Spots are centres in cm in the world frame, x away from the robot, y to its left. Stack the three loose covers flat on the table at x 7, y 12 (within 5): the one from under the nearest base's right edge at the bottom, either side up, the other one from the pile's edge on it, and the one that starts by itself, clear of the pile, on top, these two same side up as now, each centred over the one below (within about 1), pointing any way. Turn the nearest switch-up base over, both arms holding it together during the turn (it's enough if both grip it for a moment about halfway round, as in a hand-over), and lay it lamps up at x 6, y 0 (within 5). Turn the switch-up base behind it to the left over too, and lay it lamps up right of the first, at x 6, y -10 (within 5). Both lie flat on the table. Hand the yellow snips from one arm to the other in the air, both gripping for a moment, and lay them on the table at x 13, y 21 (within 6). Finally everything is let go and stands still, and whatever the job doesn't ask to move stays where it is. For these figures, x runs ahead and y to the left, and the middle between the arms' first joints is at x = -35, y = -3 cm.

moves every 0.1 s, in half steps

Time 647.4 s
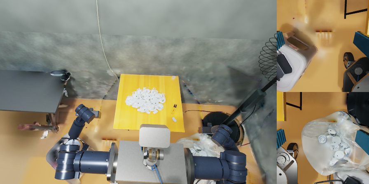C556 R627796361501595531600500497091e656777308 L415799391500596527600502493092e392778334

L518502503502502500460
L540506506504508498460
L573510511508512496464
L599512513512514495482e516506505
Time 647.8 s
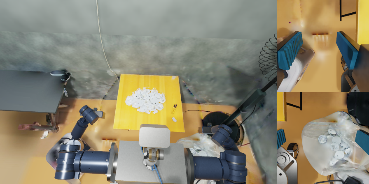C556 R627796361501595531600500497091e656777308 L426800393503595531599501488043e396779334

L615514515514518495493e520506507
L621516514512520495500
L629518516514518495500
L627516516514518493500
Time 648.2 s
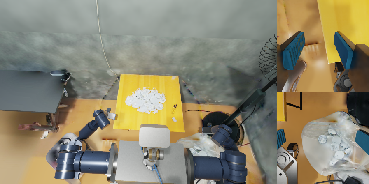C556 R627796361501595531600500497091e656777308 L451803396510591540597500476039e404781336

L627516516514520493500
L627516516514520495500
L627514514514518495500
L629514516514518493500e571512487
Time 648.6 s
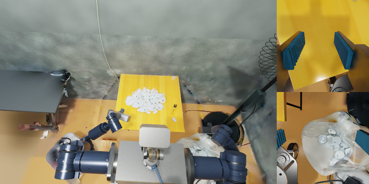C556 R627796361501595531600500497091e656777308 L478808400519587546593500463039e415782336

L627514516514520493500e575512478
L629516514514518493500
L629514514514518493500
L629514514514520493500
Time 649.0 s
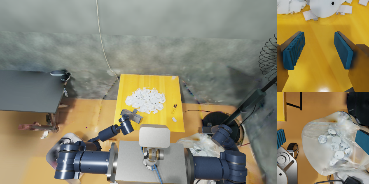C556 R627796361501595531600500497091e656777308 L504812404529581551587500451039e428783334

L613522519512516495500e571500473
L595532521510512496500e570502467
L557532513504506496500
L523524513
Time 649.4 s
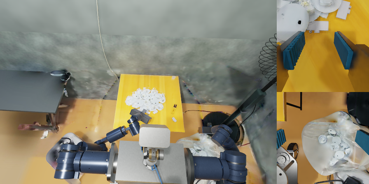C556 R627796361501595531600500497091e656777308 L520818408534577554584501446039e438782330

L508512506
L504502500e511504487
L504498498e511504487
L506498496
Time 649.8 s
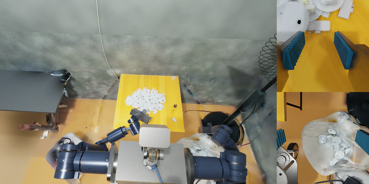C556 R627796361501595531600500497091e656777308 L520819409534577554584501446039e440782329

L504498498
L504498498
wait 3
L510498506500502500469
L520498509500502500469
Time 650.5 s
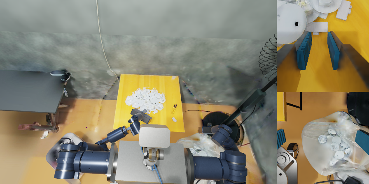C556 R627796361501595531600500497091e656777308 L522819409534577554583501445015e441782330

L527496513500502500487
L529496515
L523508525e526486507
L518522535e521484511
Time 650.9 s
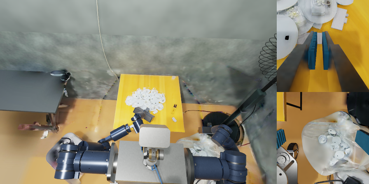C556 R627796361501595531600500497091e656777308 L527821413535577553583501444007e445779332

L513526527
L509520520
L502512508
L500506502
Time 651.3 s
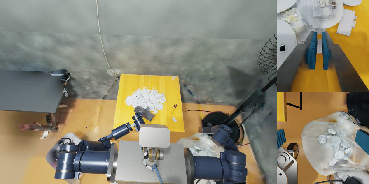C556 R627796361501595531600500497091e656777308 L528824417535577553583501444007e446777334

L500506500
L500504500
hold
hold
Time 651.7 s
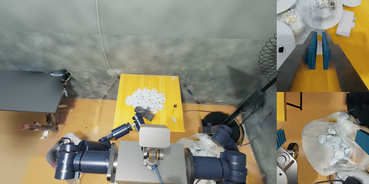C556 R627796361501595531600500497091e656777308 L529824417535577553583501444007e446777334

hold
hold
R486502509504496502460 L500502500
R471504517506492502460 L500504500
R447510531510488504478e508494500 L500506500
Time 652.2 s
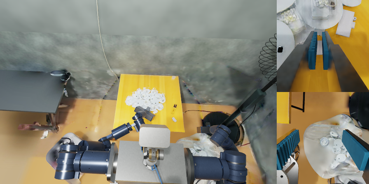C556 R622797364498594535600502501055e655777308 L529825417535577553583501444007e446777334

R430512543516484505500e506496498 L500506500
R418514552518480505500 L500504500
R407516557520476507500 L500504500
R403516557520476507500 L503504486
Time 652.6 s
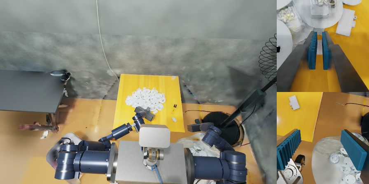C556 R604800375488588547598505517052e653778307 L529826417535577553583501444007e446778333

R405516557520478507500 L507504472
R407514557520478509500 L498504466
R403516557520476507500 L490504462
R403516559522476507500 L474504453
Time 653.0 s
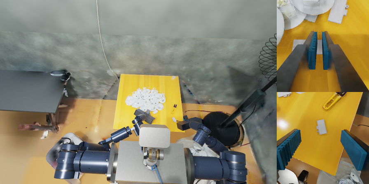C556 R584803388474578557594506535052e648780308 L527826410535576554583501444007e444782328

R403514559522476509500 L461504448
R403514557520476507500 L446508451
R403514557520476507500 L438504455e465534438
R403514557520476507500 L430506463e467530436
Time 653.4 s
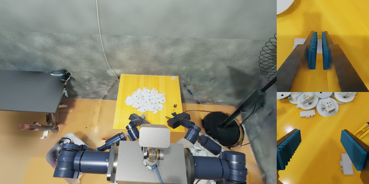C556 R563807400459567561585504552052e643782310 L517826400536576554583501444007e436788318

R403514557520478507500 L428506469
R418524552518482507500e492484540 L427506473
R432534543514484505500e498480540 L427506475
R467534530508492502500 L435504479e466514454
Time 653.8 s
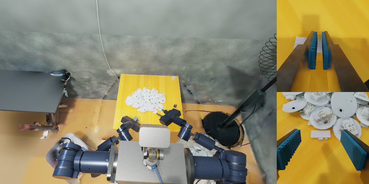C556 R547813410449558563578501562052e640780316 L501825395536576554583501444007e426792310

R485528513 L443504481e476510453
R494516504e502494508 L469504487
R498504500e508492510 L490504494
hold
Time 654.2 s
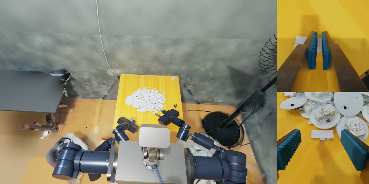C556 R546817411448558563578501563052e639779318 L496826393536576554583501444007e424793305

hold
hold
R494506510500500500460 L496480494
R489512519500498500460 L491458488
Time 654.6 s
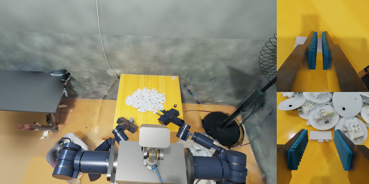C556 R545817413448558563578501563025e639779319 L494824392535577553583501445007e424793306

R485514521500498500474 L468446502494506506500
R485514523500500500492 L445442519488510511500e509486564
R483518521e487490523 L426450542483512515500e502472594
R483522519e487490521 L414464554477514517500
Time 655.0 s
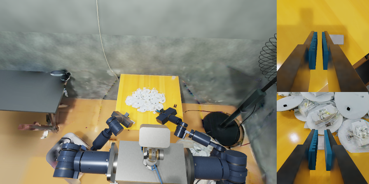C556 R542821417448558563578501563008e636778322 L482814397531585541578501438007e424789320

R489520515 L413466558479514519500
R490518508 L415466556481514517500
R496512504 L434474545485512513500
R498508500 L450480534488508511500
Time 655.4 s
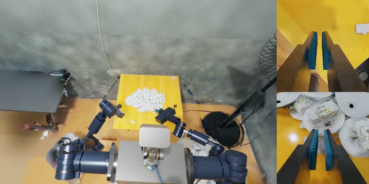C556 R541824419448558563578501563008e634778323 L466808407524593527572501430007e419779339

R500506500 L475488517492504506500
R500506500 L494494506
R501504484
R505504470
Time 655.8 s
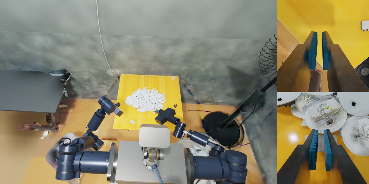C556 R541825417448557563577500563008e634779322 L463807409523594525571501430007e418776343

R508504458
R510504451
R507488472
R504470492
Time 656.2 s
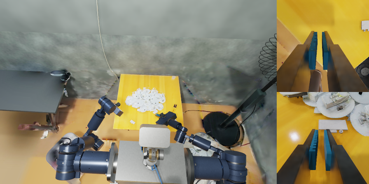C556 R542824409448558563577501563008e637781316 L463807408523594524571501430007e418776343

R500478502
R500494502
hold
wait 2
R497502528
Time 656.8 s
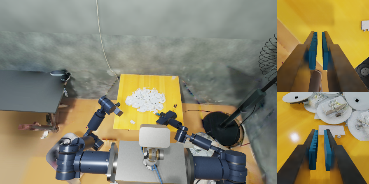C556 R542822411448558563578501563008e637780318 L463807408523594524571501430007e418776343

R493504558
R492510544
R493516516
R494514502
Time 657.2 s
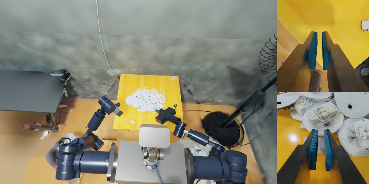C556 R541824418448557563578501563008e634778323 L463807408523594524571501430007e418776343

R498508500
R500506500
R500506500
R501504486
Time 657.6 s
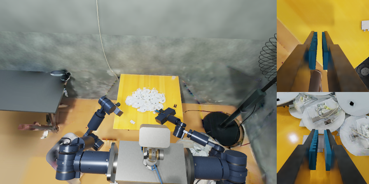C556 R541825418448557563578501563008e634779322 L463807408523594524571501430007e418776343

R505504474
R506504462
R510504455
R507486474
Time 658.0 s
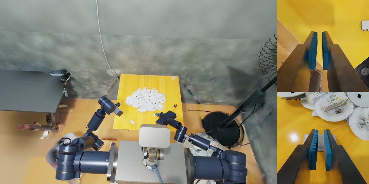C556 R541825410448557563577500564008e636781317 L463807408523594524571501430007e418776343

R502472492
R500482498
R500496500
hold
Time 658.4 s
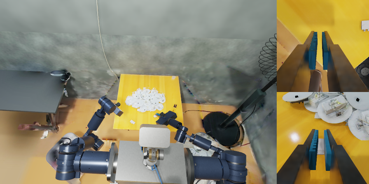C556 R542822409448557563577501563008e637780317 L463807408523594524571501430007e418776343

hold
hold
R500502500490498490540
R500504498481498483540
R498502500469500471538
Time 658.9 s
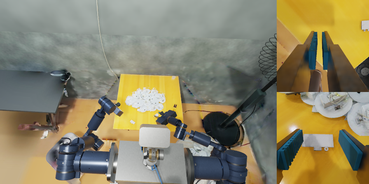C556 R543824409454569556577501563053e634775326 L463807408523594524571501430007e418776343

R496506498456500464517
R494502498452500462500
R492502498452500460500
R492498498462498468500e397408571
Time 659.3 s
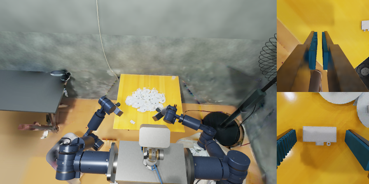C556 R542826408477594527577501563064e617759346 L463807408523594524571501430007e418776343

R490494498473500477500e412426542
R496502500485500489500
R494506498
R500508500
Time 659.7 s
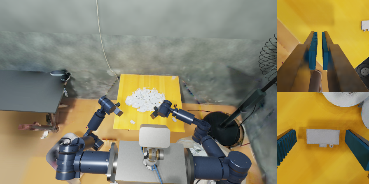C556 R541826409484597518577501564064e607750351 L463807408523594524571501430007e418776343

R500506500
R500504500
R500504500
hold
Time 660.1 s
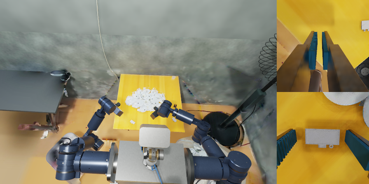C556 R541827409484597518577501564064e607751351 L463807408523594524571501430007e418776343

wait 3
R500502500
R500504500
R500506500
R500506500
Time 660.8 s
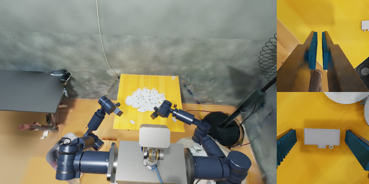C556 R541828409484597518577501564064e607751351 L463807408523594524571501430007e418776343

hold
hold
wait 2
R500500500500500500473
R500500500500500500473
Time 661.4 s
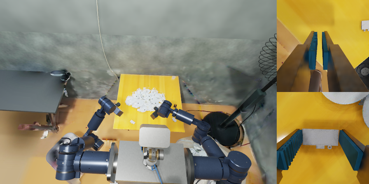C556 R542828409484597518577500564045e607751351 L463807408523594524571501430007e418776343

R498502500500500500489
R498502500500500500495
R500500500500500500495
R500500500500500500495
R502478496500500500505
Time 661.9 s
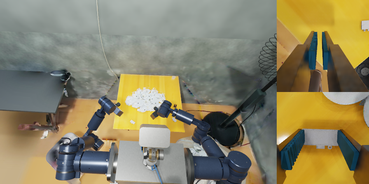C556 R541827408485597518577500564042e607751351 L463807408523594524571501430007e418776343

R504456494
R483444483502500502500
R461442472504498504500
R428470461508494506500
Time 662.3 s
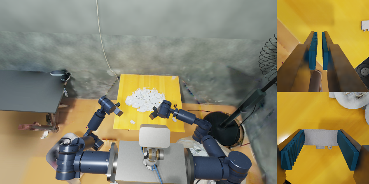C556 R536817404482596520576500565042e607750351 L463807408523594524571501430007e418776343

R404498457508492508500
R396508451508492508500
R394508451508494508500e434526467
R398508453508492508500e434526463
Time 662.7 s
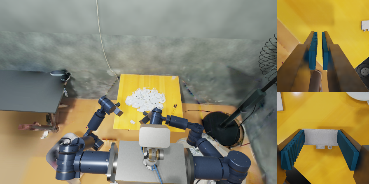C556 R514818394476594525572500569042e596753347 L463807408523594524571501430007e418776343

R402508453508492508500
R426506463506494506500
R445504473504496504500
R471502487
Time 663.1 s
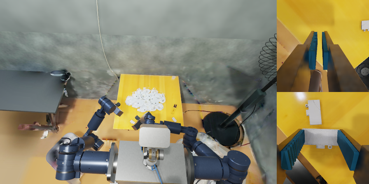C556 R499819387471592528570500572042e587754342 L463807408523594524571501430007e418776343

R492500496
hold
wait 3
R481508515
R463516530
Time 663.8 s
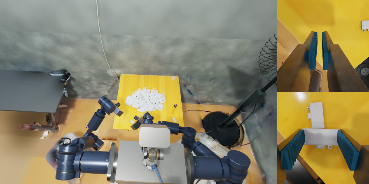C556 R497821389472592528570500571042e583753341 L463807408523594524571501430007e418776343

R457524528
R461532526
R477522511
R492508500
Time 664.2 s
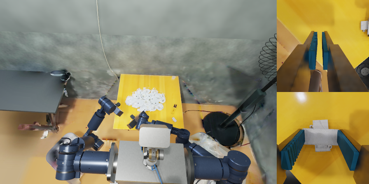C556 R490826393471592528570500571042e573748337 L463807408523594524571501430007e418776343

Re506494510
Re506492510
hold
hold
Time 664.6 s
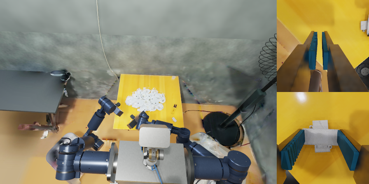C556 R490826393471592528570500572042e573748338 L463807408523594524571501430007e418776343

hold
hold
hold
R500500500500500500514
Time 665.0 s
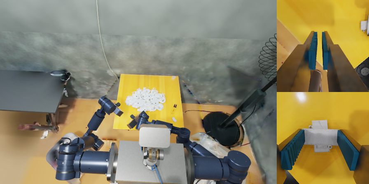C556 R490826393471592528570500572047e573748338 L463807408523594524571501430007e418776343

R500500500500500500513
hold
hold
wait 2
R504474496
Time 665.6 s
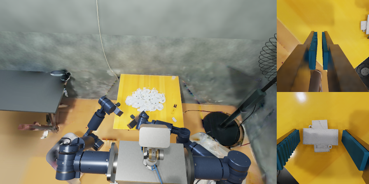C556 R490825393471592528570500572055e575748338 L463807408523594524571501430007e418776343

R508446492
R552446500498504498500
R594456502496508498500
R622476506496512496500
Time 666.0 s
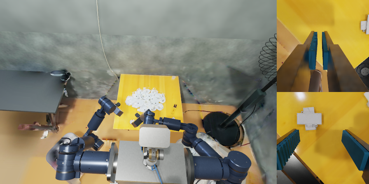C556 R504815392473593527573501569055e589750346 L463807408523594524571501430007e418776343

R633492508496512494500
R637498507496512494500e600546501
R637498507494512496500e594548490
R632498504494512496500
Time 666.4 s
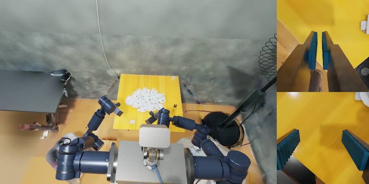C556 R532814393478594526578501562055e610757347 L463807408523594524571501430007e418776343

R634498504494512494500
R630496504496510494500
R634496506496512496500
R632498504494512496500e579516474
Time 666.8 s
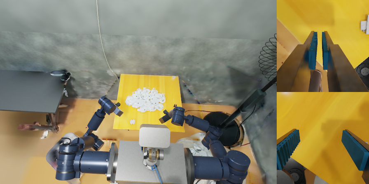C556 R560813394484596524584501555055e630760344 L463807408523594524571501430007e418776343

R634498504494512494500e577512470
R612512505494510496500
R594526507496508496500
R550532506498506498500
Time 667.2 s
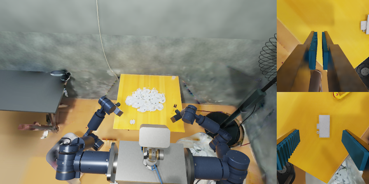C556 R582816396488597521587500549055e642762339 L463807408523594524571501430007e418776343

R512532503
R498518502
R500504500
hold
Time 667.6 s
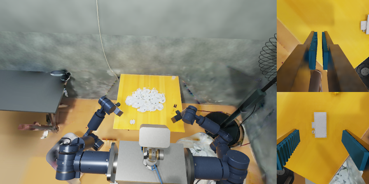C556 R583819396488597521588500548055e643763338 L463807408523594524571501430007e418776343

hold
R494512508500498500482
R491526514500496500481
R489532517500496500494
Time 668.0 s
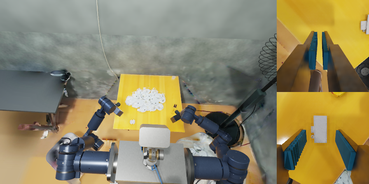C556 R582822398488597521587500550038e642763338 L463807408523594524571501430007e418776343

R489534517500496500500
R492522508e504486510
R498512502e512482509
R502508502
